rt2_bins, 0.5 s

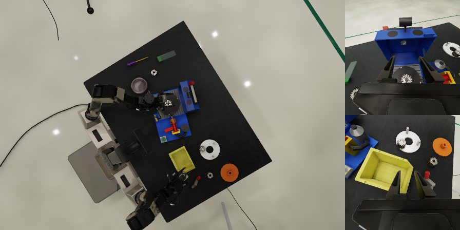R 305 -315 123, 76 12 -64, 23 -97 9, 38. L 470 110 199, 88 -33 -33, -35 -93 -2, 67. Camera 382 -31 1459, 3 5 -100, 85 -52 0

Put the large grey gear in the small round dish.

0 129 178 140 137 103 108 158 111 134 100 143 163 122 84
